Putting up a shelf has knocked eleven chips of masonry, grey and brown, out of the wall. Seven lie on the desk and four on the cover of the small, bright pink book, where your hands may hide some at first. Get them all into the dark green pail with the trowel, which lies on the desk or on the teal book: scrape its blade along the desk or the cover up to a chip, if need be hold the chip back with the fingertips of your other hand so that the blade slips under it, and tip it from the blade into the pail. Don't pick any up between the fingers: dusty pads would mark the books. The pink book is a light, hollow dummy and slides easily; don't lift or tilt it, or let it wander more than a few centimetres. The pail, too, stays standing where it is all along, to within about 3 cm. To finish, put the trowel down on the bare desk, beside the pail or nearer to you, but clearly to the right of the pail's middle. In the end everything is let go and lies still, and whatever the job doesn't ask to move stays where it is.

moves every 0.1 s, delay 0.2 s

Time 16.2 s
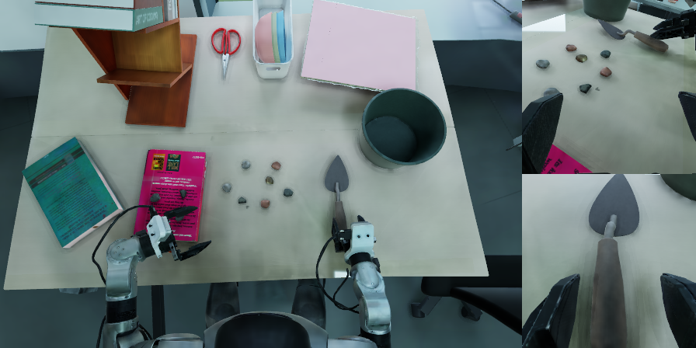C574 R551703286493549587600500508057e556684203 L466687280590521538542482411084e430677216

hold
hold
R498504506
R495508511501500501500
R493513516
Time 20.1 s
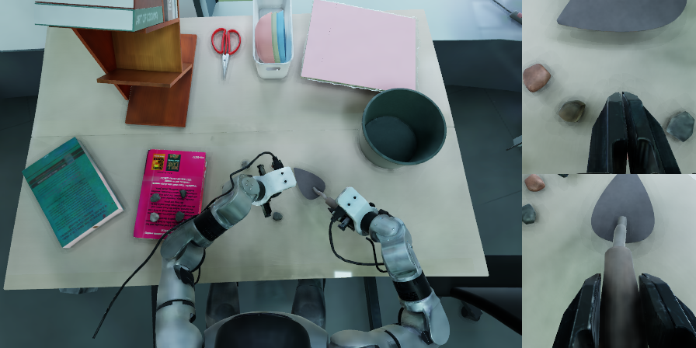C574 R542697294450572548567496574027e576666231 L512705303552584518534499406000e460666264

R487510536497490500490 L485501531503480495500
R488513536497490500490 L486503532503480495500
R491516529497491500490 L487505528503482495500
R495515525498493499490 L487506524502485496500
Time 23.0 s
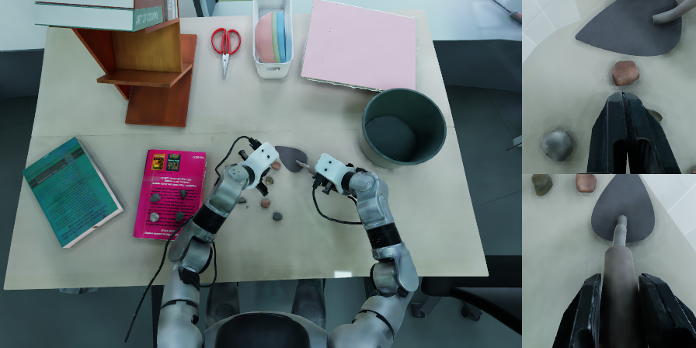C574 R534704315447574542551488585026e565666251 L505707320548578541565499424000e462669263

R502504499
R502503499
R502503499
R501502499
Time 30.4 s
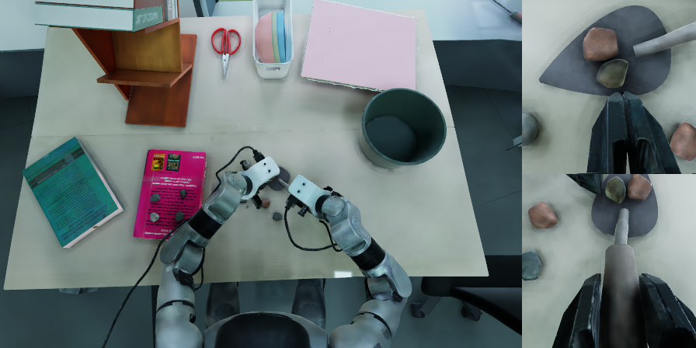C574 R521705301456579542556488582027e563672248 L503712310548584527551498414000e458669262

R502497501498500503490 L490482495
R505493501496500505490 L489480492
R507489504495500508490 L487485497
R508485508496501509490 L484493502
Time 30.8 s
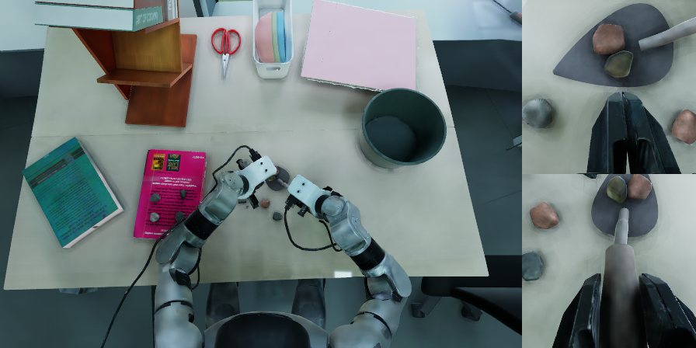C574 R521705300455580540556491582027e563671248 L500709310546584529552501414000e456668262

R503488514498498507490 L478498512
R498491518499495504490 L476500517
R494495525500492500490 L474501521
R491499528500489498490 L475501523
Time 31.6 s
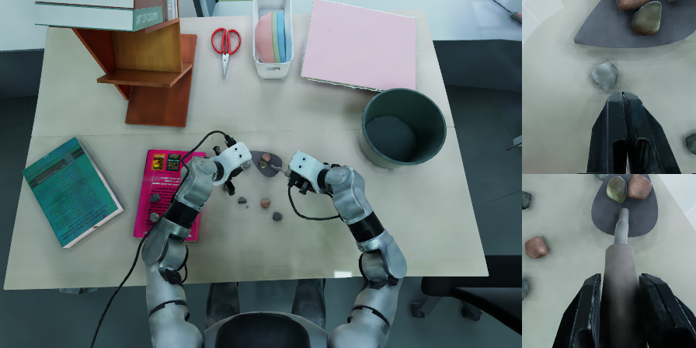C574 R518700311443578528544500590027e559664257 L486707319548583528551499414000e451663264

R502499503 L498498502
R501497503 L499498501
R501497503 L499498501
R500496503 L499498501
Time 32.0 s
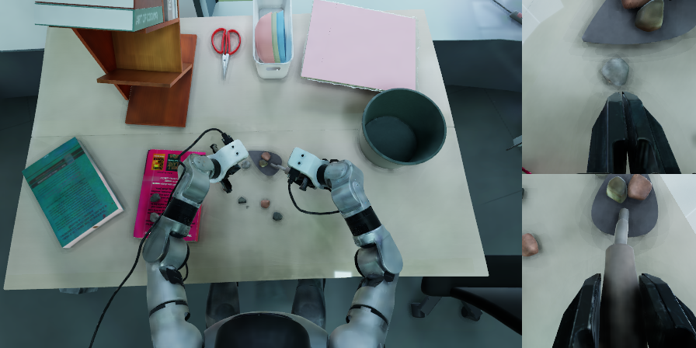C574 R519701313444579526542500591027e557663259 L485707320548583528551499414000e452662264

R500497502 L499498501
R501498501 L499498501
R501498501
hold
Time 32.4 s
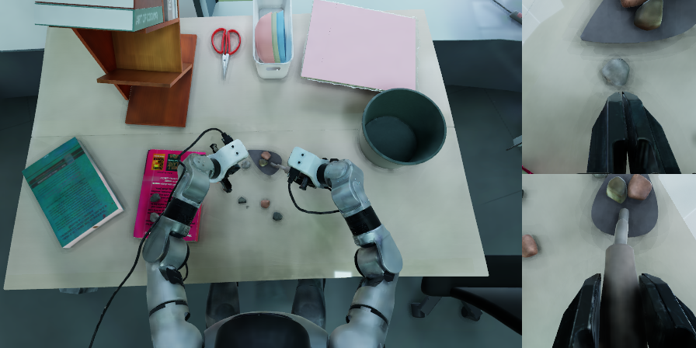C574 R519701313444578526542499591027e557663259 L485707320548583528551499414000e452662264

hold
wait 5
R498504499502500497490 L500506501
R496508499503500495490 L500512502
R494512497504500493490 L501516502
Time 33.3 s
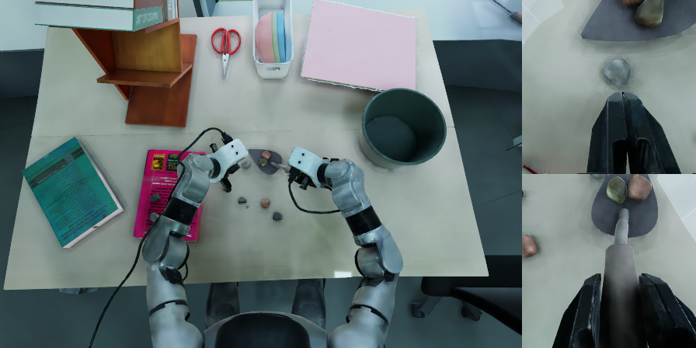C574 R519700314444578527542499591026e557663259 L485707320548583528551499414000e452662264

R492515494503499492490 L500518501
R489511492501499494490 L499513500
R487507492500499497490 L499508500
R487505491 L500504499
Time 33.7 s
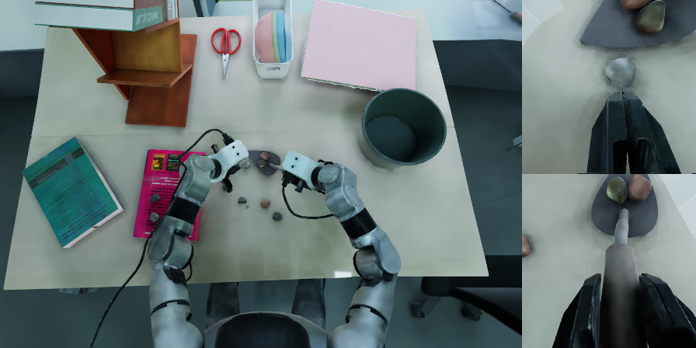C574 R517703313450581531541491591026e556664259 L485711321548583528551499414000e454663265

R486505490 L501504499
R486504490 L502503499
R488504491 L501503499
R494504495 L501500499
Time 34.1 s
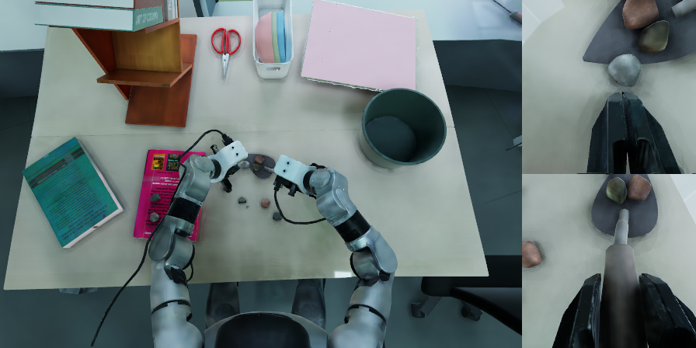C574 R513703311451582531541490591026e555665259 L485712321548583528551499414000e454663265

R495504495 L502498500
R496504496 L504498500
R496504496 L505499501
R496504496 L505498502
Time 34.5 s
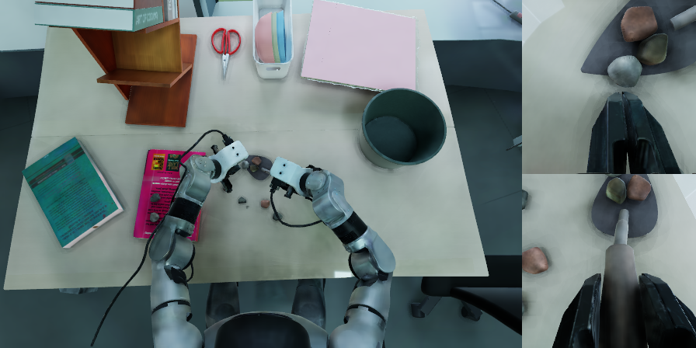C574 R512703310452582532541490590026e554666259 L485712321547584528551499414000e455663265

R496504496 L503499503
R498504497 L502499502
R500503498 L501499501
R500502498 L498493499
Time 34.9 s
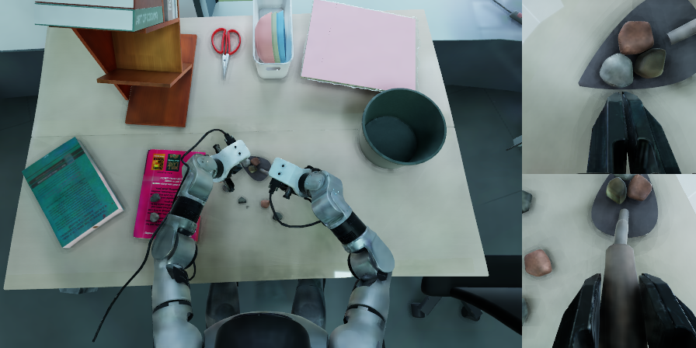C574 R511704310451581531541490591026e554666259 L486712321548584528551499414000e456663265

R500502498 L496487498
R500502499 L493483495
L493483492
L496488494
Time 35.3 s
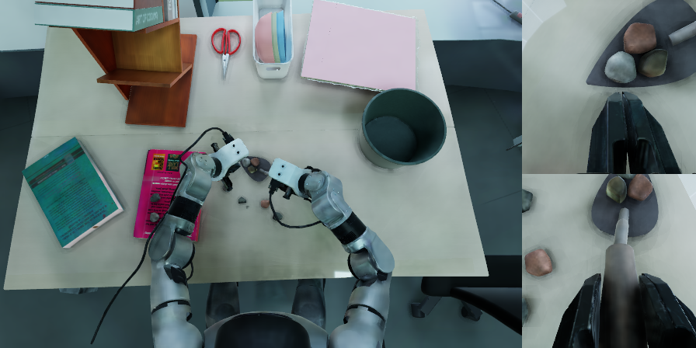C574 R511704310451582531541490591026e554666259 L485710322546584529552501414000e455662265

L502493497
L504497499
L502498499
L502498499
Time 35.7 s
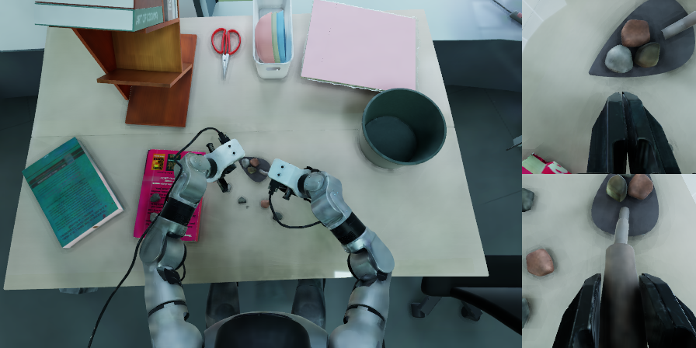C574 R511704309451582530540491591026e554666259 L482706320546584528551501414000e451662264

L502498500
L502498500
hold
hold
hold
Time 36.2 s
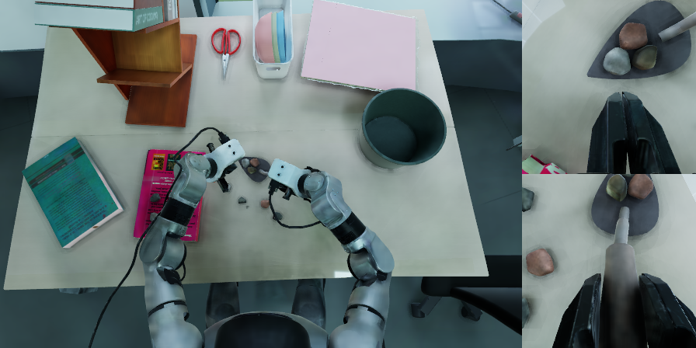C574 R511704309451582530540491591026e554666259 L483706320547584528551500414000e451662264

hold
R503495502497500504490
R505490505494499508490
R510482507492501511490
R513474510493502513490
R520465508496506510490
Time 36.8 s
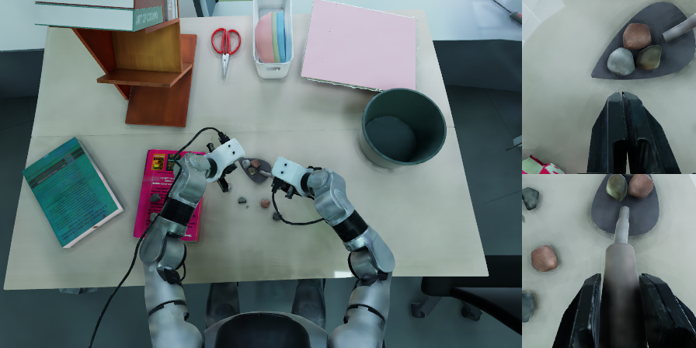C574 R511704309448582526540497591026e554666259 L483706320547584528551500414000e451662264

R527460506499510507490
R539450504502515504490 L504499494500501500500
R544443503503518503490 L508499488500503500500
R553441503503522502490 L517498476500507500500
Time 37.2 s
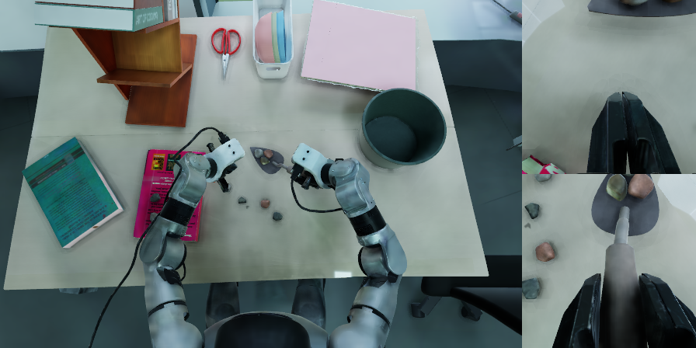C574 R521694312442577526549507587026e559660259 L483706320547584528551499414000e450662264

R557444502502523502490 L522498468500509500500
R559456501502524502490 L526498462501511500500
R561466502501524501490 L527497461501511500500
R566481503500526502490 L526498461501510500500
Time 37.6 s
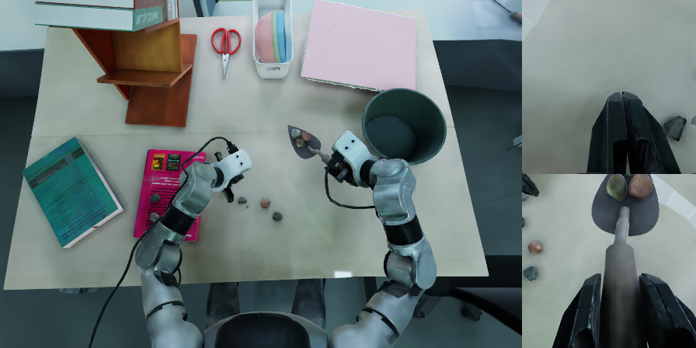C574 R540676312451576542570506571026e568652255 L489706311549584523544498410000e448664262

R573491505499529502490 L526500461501510500500
R580496506499532501490 L525502461501510500500
R584498507499533500490 L526503461500511499500
R571497506499528498490 L521505468500509500500
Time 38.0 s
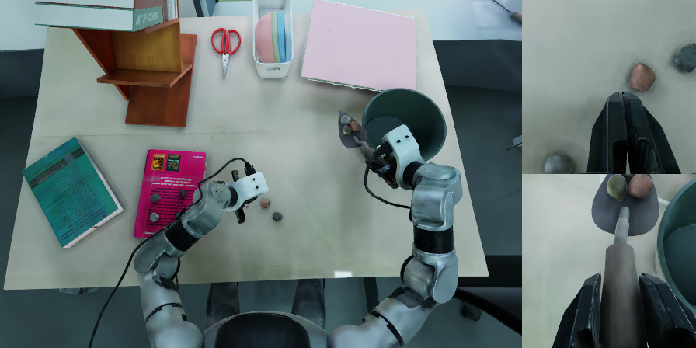C574 R563670313464576554588509546026e572646251 L498705298552584517533499405000e446668259

R558501503498523495490 L515506474500507500500
R533511500494513492490 L508504485500503501500
R516518500491505490490 L503503492
R506521499487500488490 L501503497
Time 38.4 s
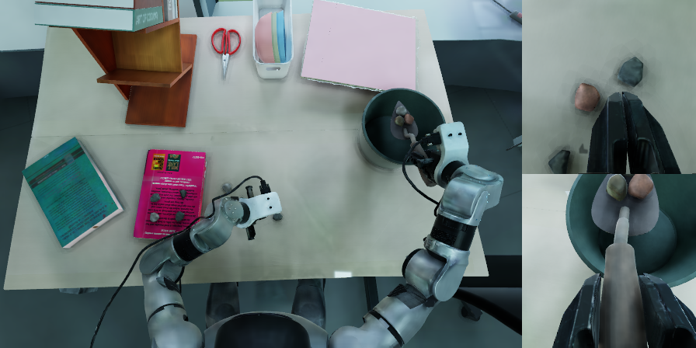C574 R584669316483577561598508516026e570641254 L504706288554583512523500403000e448671257

R504520499484499487490 L500502498
R503516496483497478490 L500502498
R507513490483496469490 L500502498
R506505491487493465490 L500502498
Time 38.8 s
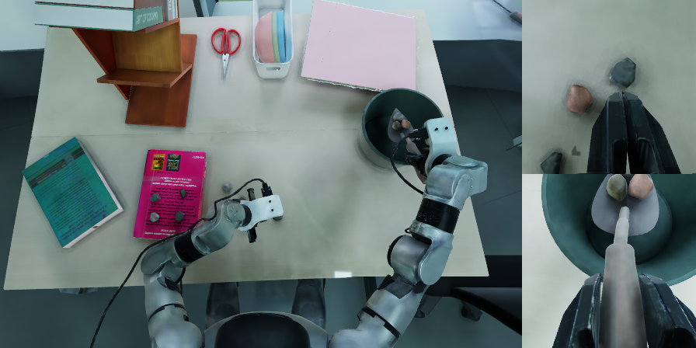C574 R583676317492586550599500516026e564640259 L505706287553584512523499403000e448672257

R499499497491491468490
R501497499495495479490
R504497499498498488490
R506497499500500495490
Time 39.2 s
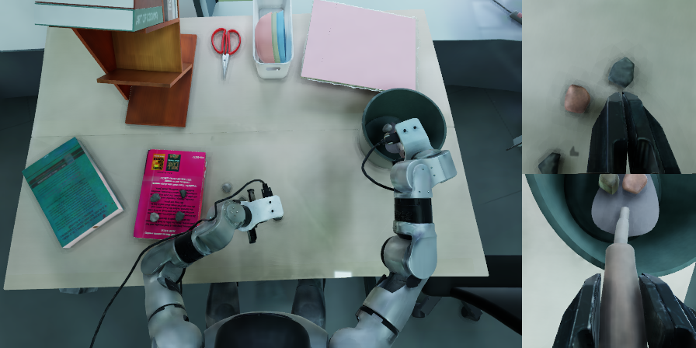C574 R583680315518592536592472527026e563643260 L505706287553584512523499403000e448672257

R506496500501500496490
R507496499500502497490
R507496500500502497490
R506496500500501497490
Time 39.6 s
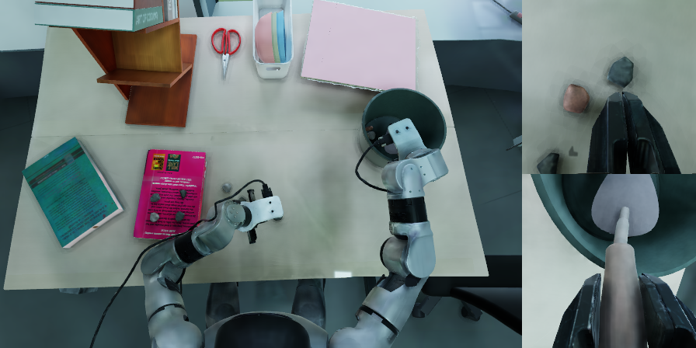C574 R582680314521591535590467530026e563643260 L505707287553584512523499403000e448672257

R503498500
hold
hold
hold
